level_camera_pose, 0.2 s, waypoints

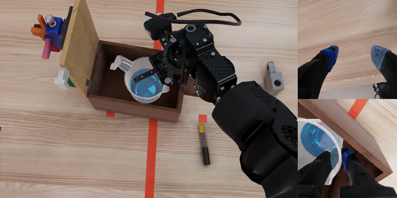R 31 734 245, -18 98 10, 87 12 47, 3. L -313 616 152, 4 87 49, 94 13 -31, 48. Camera 819, 0 97 24, 100 0 0
R508683311482598510587512547003 L422654288504587549594513469048

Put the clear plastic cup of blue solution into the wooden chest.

R508683311481598509588512547016 L422654288503587549594514469049
